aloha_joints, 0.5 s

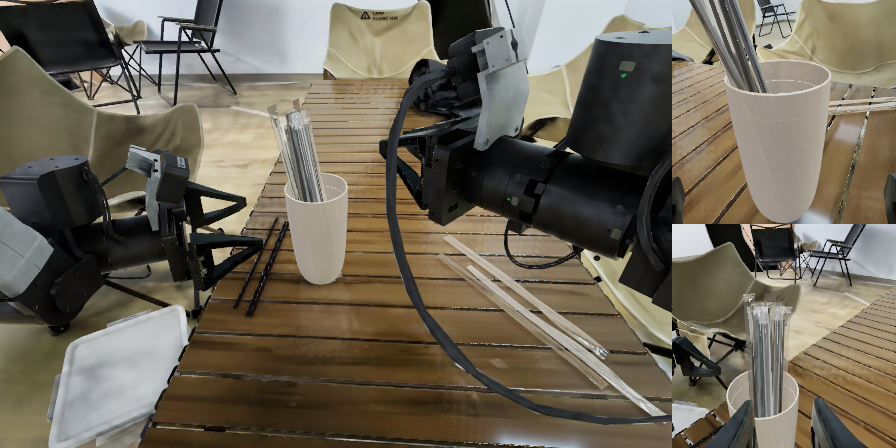R joints 40 85 40 40 -6 -1, 338 -6 245, 70 71 -7, 72 -70 1, 29. L joints 4 105 27 68 64 9, 352 182 130, 50 -86 -8, -87 -50 0, 98. Camera 10 16 387, 80 11 -59, 12 -99 -2
[0.066, 1.826, 0.464, 1.188, 1.111, 0.154, 0.99, 0.690, 1.476, 0.706, 0.701, -0.105, -0.010, 0.30]

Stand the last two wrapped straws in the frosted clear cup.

[0.066, 1.835, 0.462, 1.164, 1.110, 0.163, 1.00, 0.690, 1.476, 0.706, 0.701, -0.105, -0.010, 0.29]
